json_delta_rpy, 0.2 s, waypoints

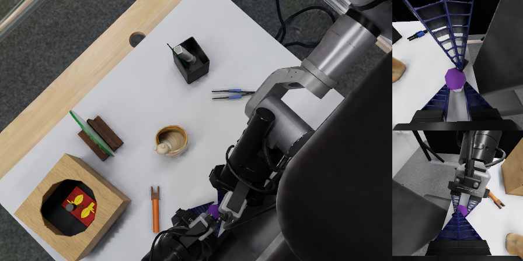R 112 47 91, -19 69 -70, 96 27 1, 0. L 116 53 18, -5 -84 -54, -100 6 0, 33. Camera 176 60 995, 11 -12 -99, -74 -68 0

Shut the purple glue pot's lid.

{"right": {"position": {"x": -4.4, "y": -7.5, "z": -8.4}, "rotation": {"roll": -0.4, "pitch": -0.1, "yaw": 0.0}}, "left": {"position": {"x": 0.1, "y": 0.0, "z": 0.0}, "rotation": {"roll": 0.0, "pitch": -0.1, "yaw": 0.1}, "grip": 0.00}}
